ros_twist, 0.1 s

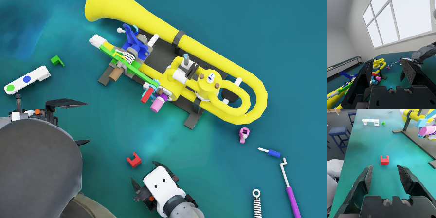R 173 -58 41, 43 79 -44, 88 -47 1, 53. L 178 61 222, 41 -88 24, -85 -46 -27, 61. Camera 6 -175 949, 33 14 -93, 40 -92 0

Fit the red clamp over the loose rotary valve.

right_twist: {linear: {x: 0.004, y: 0.011, z: -0.007}, angular: {x: -0.02, y: -0.03, z: -0.02}}
right_gripper: {position: 0.052}
left_twist: {linear: {x: 0.000, y: 0.000, z: 0.000}, angular: {x: 0.00, y: 0.00, z: 0.00}}
left_gripper: {position: 0.060}
